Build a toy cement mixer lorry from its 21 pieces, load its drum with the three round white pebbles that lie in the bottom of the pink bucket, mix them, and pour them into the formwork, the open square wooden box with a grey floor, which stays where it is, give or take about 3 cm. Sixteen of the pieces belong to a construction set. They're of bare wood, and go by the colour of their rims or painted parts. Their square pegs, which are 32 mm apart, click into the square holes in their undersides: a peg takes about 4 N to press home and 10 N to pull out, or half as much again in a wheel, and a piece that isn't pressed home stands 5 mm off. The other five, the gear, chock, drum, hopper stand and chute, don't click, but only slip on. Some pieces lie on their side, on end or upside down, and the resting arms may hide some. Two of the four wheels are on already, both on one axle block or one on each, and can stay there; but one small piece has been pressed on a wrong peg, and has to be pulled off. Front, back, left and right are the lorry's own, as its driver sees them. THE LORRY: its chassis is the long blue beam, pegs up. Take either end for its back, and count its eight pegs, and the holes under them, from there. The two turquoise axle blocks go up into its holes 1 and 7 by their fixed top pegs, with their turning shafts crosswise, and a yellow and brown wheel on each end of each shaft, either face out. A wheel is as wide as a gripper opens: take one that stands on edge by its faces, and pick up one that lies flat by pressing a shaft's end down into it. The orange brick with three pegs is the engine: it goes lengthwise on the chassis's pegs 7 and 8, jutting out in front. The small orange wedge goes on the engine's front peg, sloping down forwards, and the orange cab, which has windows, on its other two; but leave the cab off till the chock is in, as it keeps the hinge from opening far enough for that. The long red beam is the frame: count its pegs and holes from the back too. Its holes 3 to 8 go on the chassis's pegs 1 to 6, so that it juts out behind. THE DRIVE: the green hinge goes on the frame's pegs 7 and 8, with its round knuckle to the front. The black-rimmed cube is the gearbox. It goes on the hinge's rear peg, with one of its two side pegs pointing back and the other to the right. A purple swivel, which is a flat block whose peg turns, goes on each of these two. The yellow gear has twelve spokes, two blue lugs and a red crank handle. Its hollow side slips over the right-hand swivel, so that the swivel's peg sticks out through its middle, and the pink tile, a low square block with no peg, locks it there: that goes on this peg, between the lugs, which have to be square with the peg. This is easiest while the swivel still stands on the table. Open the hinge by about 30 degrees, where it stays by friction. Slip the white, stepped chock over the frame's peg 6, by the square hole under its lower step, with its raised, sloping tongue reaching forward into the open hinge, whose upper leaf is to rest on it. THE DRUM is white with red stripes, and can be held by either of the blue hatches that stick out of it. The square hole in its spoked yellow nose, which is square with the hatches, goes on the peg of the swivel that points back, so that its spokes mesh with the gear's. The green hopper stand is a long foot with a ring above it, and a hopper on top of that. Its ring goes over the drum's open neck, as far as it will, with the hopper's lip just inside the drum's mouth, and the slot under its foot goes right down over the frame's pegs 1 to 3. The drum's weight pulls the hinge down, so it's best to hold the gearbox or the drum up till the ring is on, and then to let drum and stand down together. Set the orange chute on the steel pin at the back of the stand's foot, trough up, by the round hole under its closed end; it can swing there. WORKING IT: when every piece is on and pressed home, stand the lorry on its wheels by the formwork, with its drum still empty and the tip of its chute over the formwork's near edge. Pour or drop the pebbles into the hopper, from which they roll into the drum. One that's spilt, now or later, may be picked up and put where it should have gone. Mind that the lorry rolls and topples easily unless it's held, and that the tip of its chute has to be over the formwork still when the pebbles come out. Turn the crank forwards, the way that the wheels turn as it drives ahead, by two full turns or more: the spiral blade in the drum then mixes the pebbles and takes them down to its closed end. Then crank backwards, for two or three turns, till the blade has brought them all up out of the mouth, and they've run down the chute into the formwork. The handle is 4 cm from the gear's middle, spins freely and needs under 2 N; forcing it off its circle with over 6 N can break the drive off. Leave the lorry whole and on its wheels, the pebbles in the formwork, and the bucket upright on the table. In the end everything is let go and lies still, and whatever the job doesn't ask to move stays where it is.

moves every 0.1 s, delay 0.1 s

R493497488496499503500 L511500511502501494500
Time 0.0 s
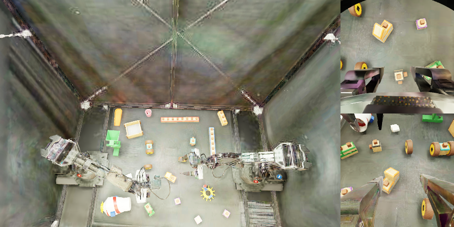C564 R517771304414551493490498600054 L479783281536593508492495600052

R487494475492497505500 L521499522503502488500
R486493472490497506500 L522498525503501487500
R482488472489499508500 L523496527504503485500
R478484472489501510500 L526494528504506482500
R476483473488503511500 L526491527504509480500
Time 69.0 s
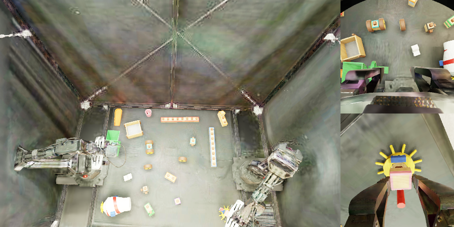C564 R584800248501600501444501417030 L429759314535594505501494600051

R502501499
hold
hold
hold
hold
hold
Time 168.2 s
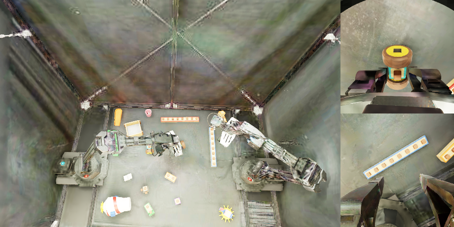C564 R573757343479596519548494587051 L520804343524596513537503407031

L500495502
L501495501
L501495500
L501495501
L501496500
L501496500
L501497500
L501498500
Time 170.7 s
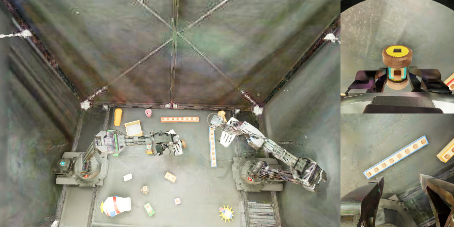C564 R573757343479596519548494587051 L521804344526596514537504407031

L498508497
L498505499
L500500500
L500500500
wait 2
L500501500500500500514
L500500500500500500514
L500500500500500500512
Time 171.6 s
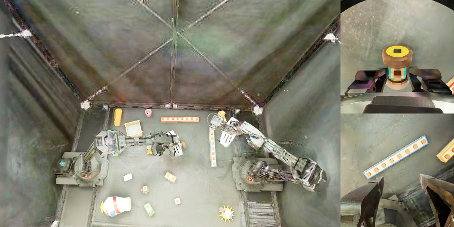C564 R573757343479596519548494587051 L521806343525596514537504407042

L501498500
L501498500
L501498501
L501498501
L501498501
L501498500
L497488499
L495476497
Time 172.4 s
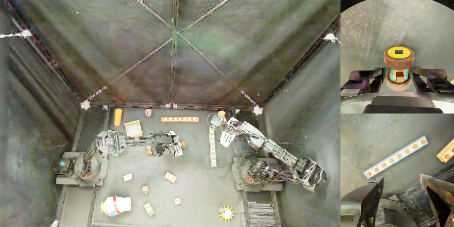C564 R573757343479596519548494587051 L520806343524596514537504407043

L492468496
L491466495500498499500
L487474493500493500500
L482481490500488501500
L479489489500484503500
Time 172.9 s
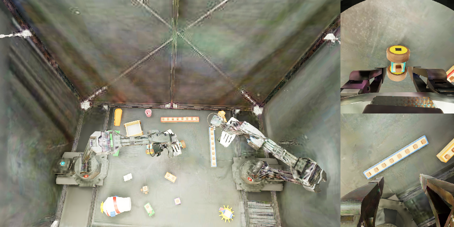C564 R573757343479596519548494587051 L517796342523596515543504410043

L476493489500482503500
L474495491501481503500
L474494492502480502500
L473495492503480502506
L473494493504480502506
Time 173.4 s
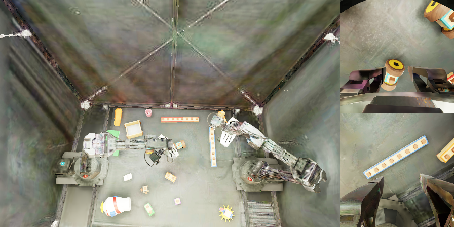C564 R573757343479596519548494587051 L505795337512597521571507430046

L474494493504480501500
L473493495505480501500
L473493496505481500500
L473493496506481500500
L474493497507481499500
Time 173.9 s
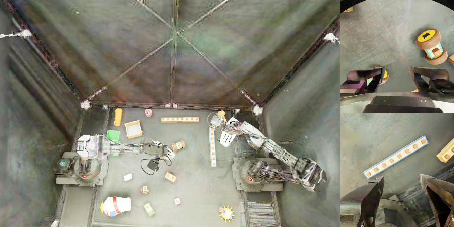C564 R573757343479596519548494587051 L494794335502595530590512458048

L474493497507481498500
L474493498508481497500
L474492499508481497500
L474492500509482497500
L476491500509482496500
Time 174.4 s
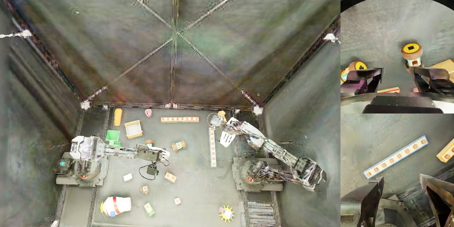C564 R573757343479596519548494587051 L483791334494591540599510490048

L484494500506490498500
L485496502506491498500
L484498503506489497500
L487498502505492497500
L491501503503496498500
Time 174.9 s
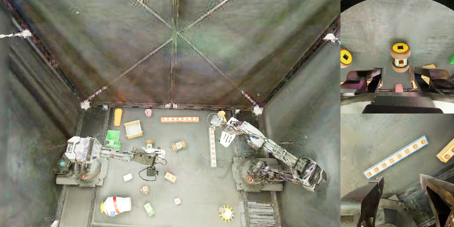C564 R573757343479596519548494587051 L477790334491588546599506508048

L494504505
L495506505502498500500
L496506506
L495507507501498500500
L495510507
